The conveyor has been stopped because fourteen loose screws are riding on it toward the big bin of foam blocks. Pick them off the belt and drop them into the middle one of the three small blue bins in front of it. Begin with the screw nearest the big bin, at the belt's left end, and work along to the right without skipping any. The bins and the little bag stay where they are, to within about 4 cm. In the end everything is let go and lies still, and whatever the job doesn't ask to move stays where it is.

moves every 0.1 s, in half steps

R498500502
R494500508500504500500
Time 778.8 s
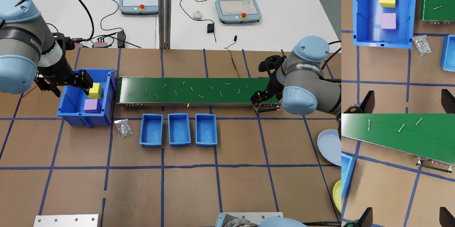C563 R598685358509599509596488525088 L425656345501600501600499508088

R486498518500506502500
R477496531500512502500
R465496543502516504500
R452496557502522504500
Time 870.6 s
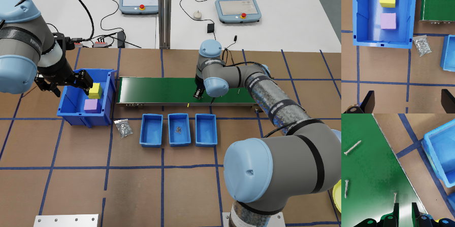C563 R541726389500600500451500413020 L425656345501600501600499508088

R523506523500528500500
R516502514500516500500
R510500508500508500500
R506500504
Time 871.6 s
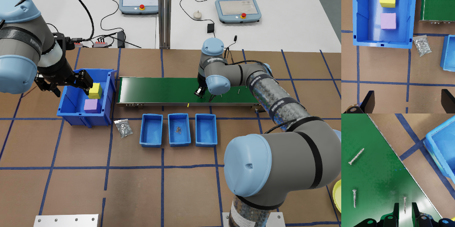C563 R543727392500600500443500418020 L425656345501600501600499508088

R502504500500498500493
R502506500
R502508500
R500510498
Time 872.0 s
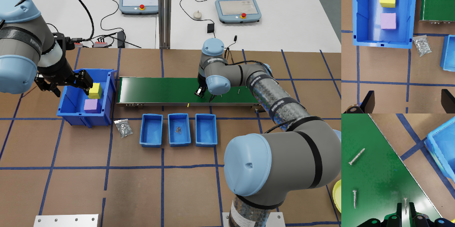C563 R543728392500600500443500418013 L425656345501600501600499508088

R500510498500498500500
R500510498
R500508498500496500500
R500508498
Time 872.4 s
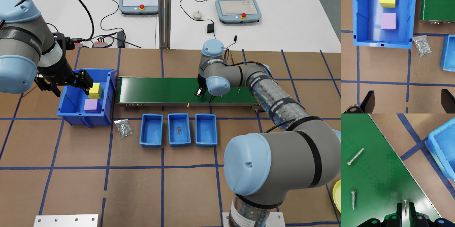C563 R543729392500600500444500417013 L425656345501600501600499508088

R500508498
R500506498
R500504498
hold
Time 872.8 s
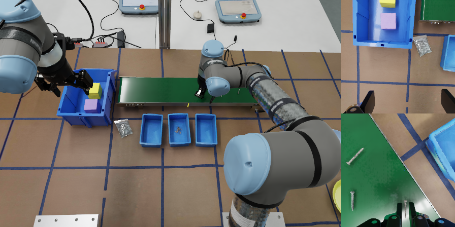C563 R543729391500600500445500417013 L425656345501600501600499508088

hold
hold
R500502500500498500487
R500500500500498500487
R500500498500498500487
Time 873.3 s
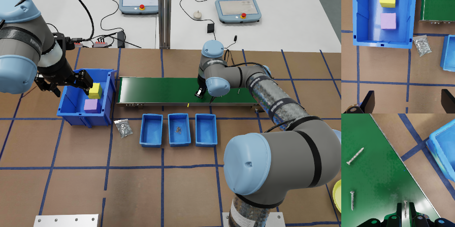C563 R543729391500600500445500416008 L425656345501600501600499508088

hold
R494450490
R488404482
R488406484
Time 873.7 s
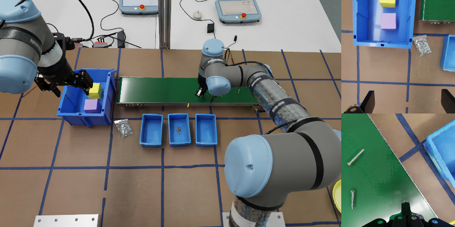C563 R543726390500600500445500416001 L425656345501600501600499508088

R488422488
R492450492
R494472496
R496484498
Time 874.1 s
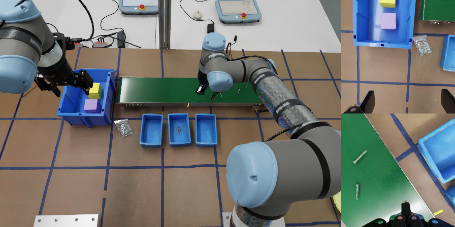C563 R542719389500600500446500416001 L425656345501600501600499508088

R496490500
R498492500
R498496500
hold
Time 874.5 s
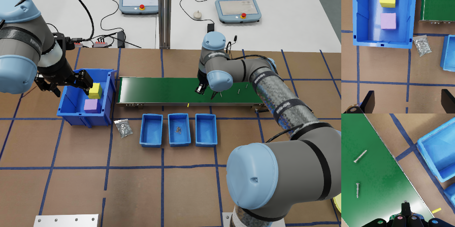C563 R542718389500600500446500416001 L425656345501600501600499508088

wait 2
R482510484
R438532436
R383560373500504500499
R345586312500506500499
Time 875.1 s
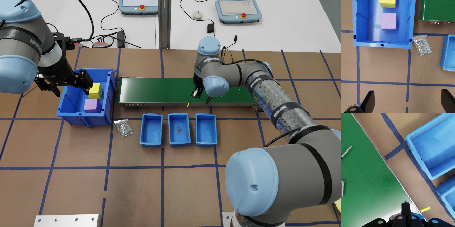C563 R535721382500600500445500416001 L425656345501600501600499508088

R368574334
R375576319500506500499
R404562345
R433544386
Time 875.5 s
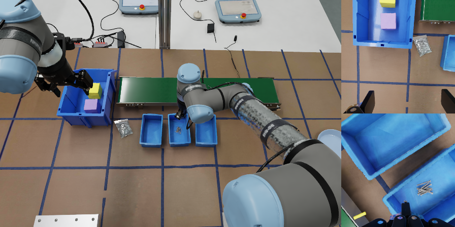C563 R521729364500600500443500418001 L425656345501600501600499508088

R460530425
R479516459
R491510480
R496504492
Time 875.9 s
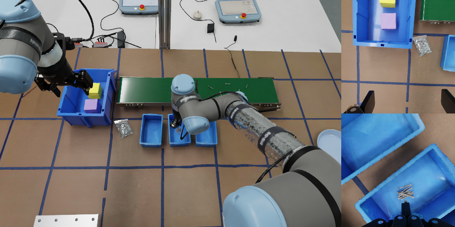C563 R516732355500600500443500418001 L425656345501600501600499508088

R498504496
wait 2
R500514498
R502526498
R502536498
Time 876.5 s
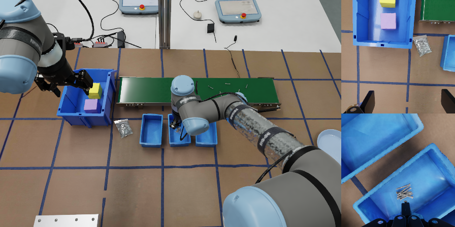C563 R515733355500600500443500418001 L425656345501600501600499508088

R502546498
R502546500
R502540500498500500519
R502532500498500500519
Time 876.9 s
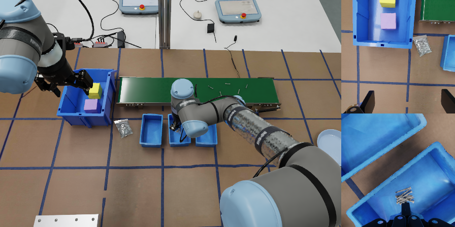C563 R515737354500600500443500418001 L425656345501600501600499508088

R500480500498500500519
R500430500498500500519
R517390520500500500507
R535360545
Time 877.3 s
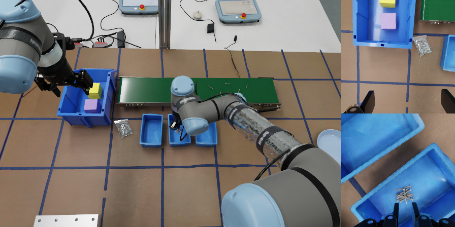C563 R516732355500600500443500418020 L425656345501600501600499508088

R535388543
R529420535
R519454521
R512476510
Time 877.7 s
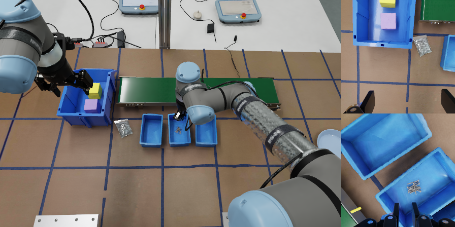C563 R519721359500600500443500418020 L425656345501600501600499508088

R506488506
R504494504
R502498502
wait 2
R517502530
R559508604500504500500
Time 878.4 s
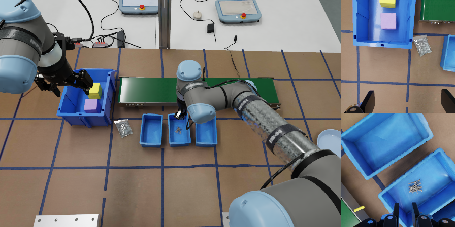C563 R520720360500600500443500418020 L425656345501600501600499508088

R623520693
R617522679
R670534727498506500500
R636528670
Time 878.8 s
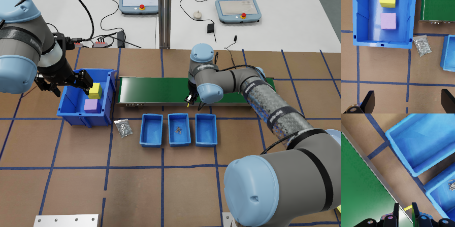C563 R534722383500600500441500419020 L425656345501600501600499508088

R667538683498506500500
R656536656
R621530615
R582522574
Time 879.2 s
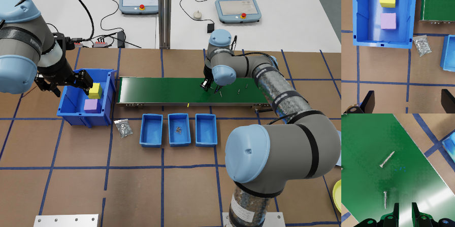C563 R550725400500600500440500420020 L425656345501600501600499508088

R547514539
R524510519
R512506508
R504506504
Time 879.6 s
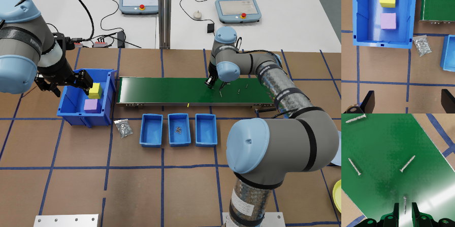C563 R556727405500600500439500420020 L425656345501600501600499508088

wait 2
R496500498
R496498496
R496498496
R496498496
R496498496
R496498496
R496498496
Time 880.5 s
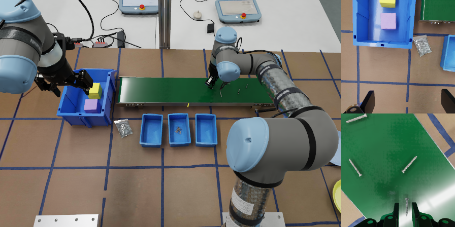C563 R556727405500600499439499420020 L425656345501600501600499508088

R496496498
hold
hold
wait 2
R500502502500500500493
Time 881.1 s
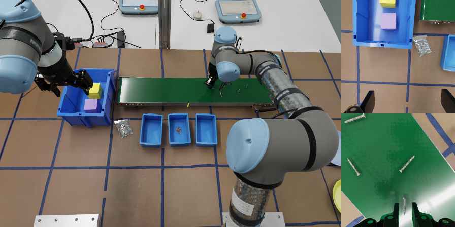C563 R556727405500600499439500420020 L425656345501600501600499508088

R500504502500500500493
R500506502500500500493
R502508502
R502510500
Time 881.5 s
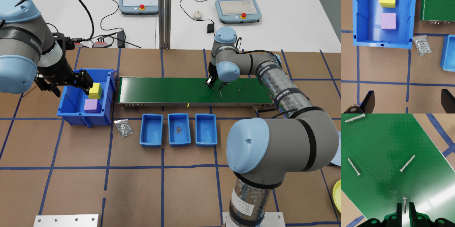C563 R556727405500600500439500420013 L425656345501600501600499508088

R502512500
R502514498
R502514498
R502514498
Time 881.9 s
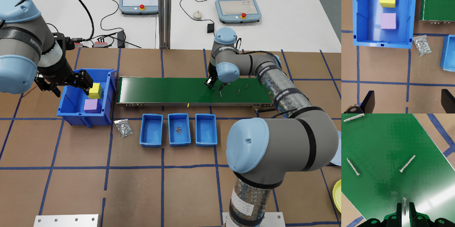C563 R556728405500600500439500420013 L425656345501600501600499508088

R502514498
R502514500
R502512500
R500510500
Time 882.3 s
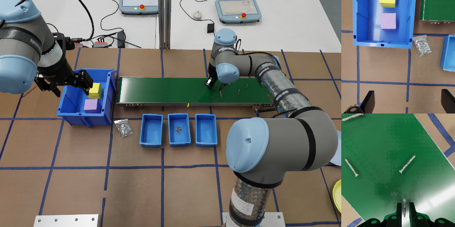C563 R556729405500600500439500420013 L425656345501600501600499508088

R500508500
R500506500
R502506500
R502506500
R502506500
R502504500
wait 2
R500502500500500500486
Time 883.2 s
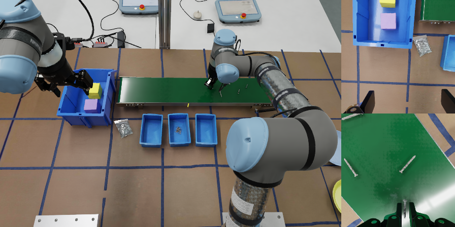C563 R556729405500600500439500420013 L425656345501600501600499508088

R500502500500500500486
R500502500500498500486
hold
R494456490
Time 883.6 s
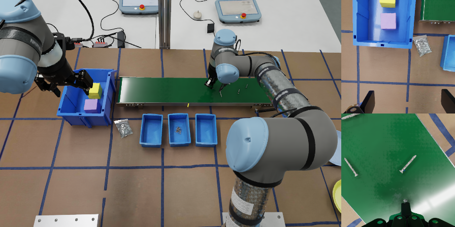C563 R556729405500600500440500420002 L425656345501600501600499508088

R488412484
R488412484
R488422490
R492450492
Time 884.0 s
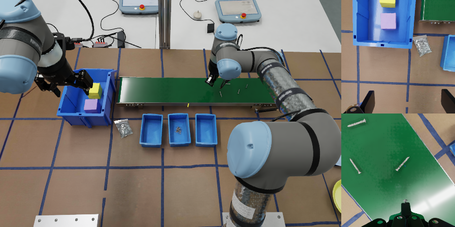C563 R555721403500600499440499420002 L425656345501600501600499508088

R494470496
R496484498
R498494500
hold
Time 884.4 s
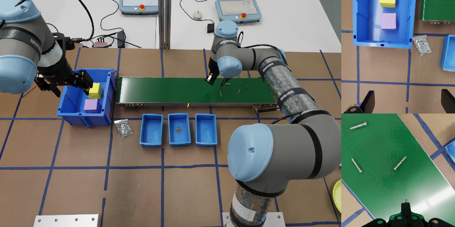C563 R554718403500600499440499420002 L425656345501600501600499508088

hold
hold
hold
hold
hold
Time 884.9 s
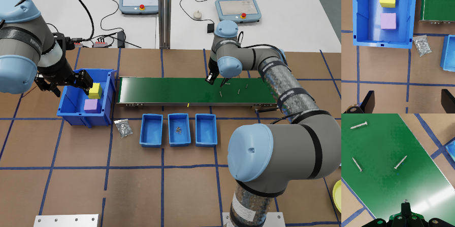C563 R554718403500600500440500420002 L425656345501600501600499508088

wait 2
R490506490500502500498
R459514467500508500498
R418524428500518500498
R373534385500528500498
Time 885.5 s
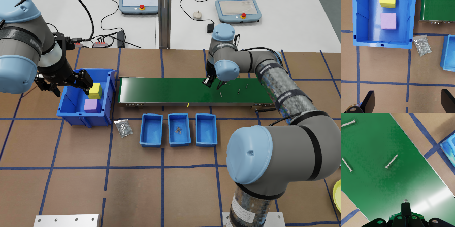C563 R550720399500600499438500422002 L425656345501600501600499508088

R340542340500538500498
R323552305500544500498
R362542338500536500498
R371544326500538500498
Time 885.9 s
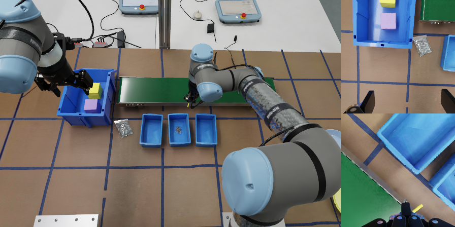C563 R533725382500600499427500432002 L425656345501600501600499508088

R385542325502536500498
R399540329502534500498
R420532356502528500498
R447522401500520500498
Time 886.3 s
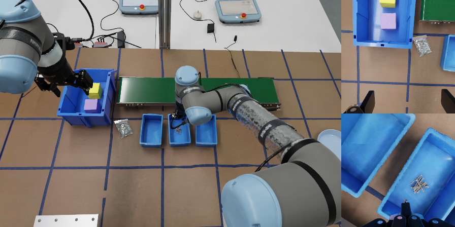C563 R519731362500600500418500443002 L425656345501600501600499508088

R470512439500512500498
R485504470500506500498
R492500486
R496498494
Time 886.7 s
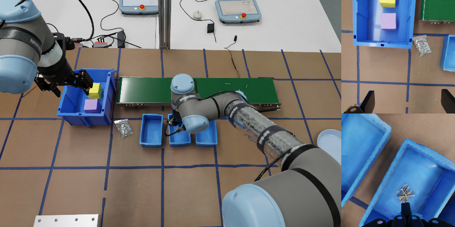C563 R516733355500600499415500447002 L425656345501600501600499508088

R498496498
R498496500
R500496500
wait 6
R500510502
R500524500
